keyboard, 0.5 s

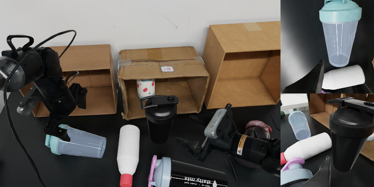R 119 512 338, -77 31 55, 58 -1 82, 81. L -197 478 348, 6 100 7, 26 -8 96, 98. Camera 635, -2 73 68, 100 3 0

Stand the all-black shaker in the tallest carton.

R> x1 L> a4 f12 s1 k2 q3
